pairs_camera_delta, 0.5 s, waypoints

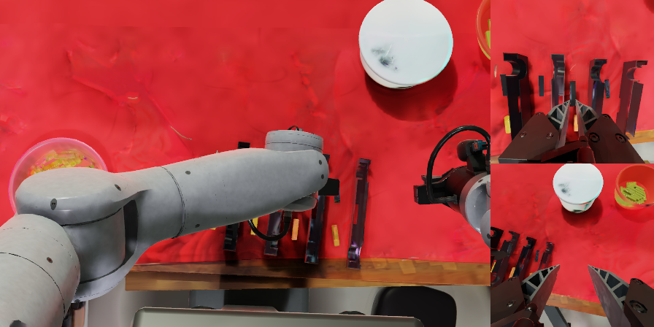R 303 23 935, -4 -15 99, 99 -11 2, 43. L 84 50 1048, 8 15 99, 99 10 -9, 9. Camera 1086, 0 -19 -98

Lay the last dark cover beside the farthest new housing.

R: position x=+0 y=+0 z=+0 grip=+1 | L: position x=+13 y=+4 z=+33 rotation rx=+0.5 ry=+0.1 rz=+3.6 grip=-4
